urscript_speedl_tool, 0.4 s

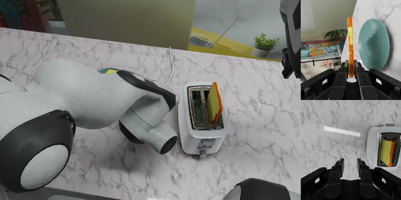R 380 546 400, -4 100 -1, -100 -4 -6, 27. L -131 806 501, -57 32 76, 19 95 -25, 10. Camera 931, 0 87 50, 100 0 0

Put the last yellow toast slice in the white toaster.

speedl(in_tool([0.000, 0.000, 0.000, 0.00, 0.00, 0.00]), a=5) # right
rq_move(173) # right
speedl(in_tool([0.001, 0.000, -0.002, 0.00, 0.00, 0.00]), a=5) # left
rq_move(254) # left
